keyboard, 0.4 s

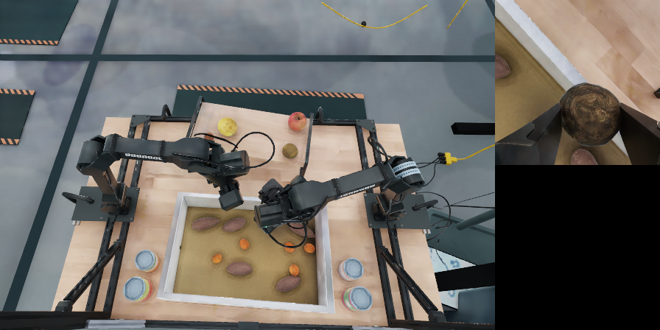R 93 863 304, -18 88 43, 72 -18 67, 37. L -49 839 352, 29 95 12, -34 -1 94, 35. Camera 1013, 0 89 45, 100 0 0

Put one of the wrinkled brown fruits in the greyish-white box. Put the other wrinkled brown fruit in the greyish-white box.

R> d9 f59 s59 i1 q7 j3 x7 L> a8 f54 s95 e2 l1 x7
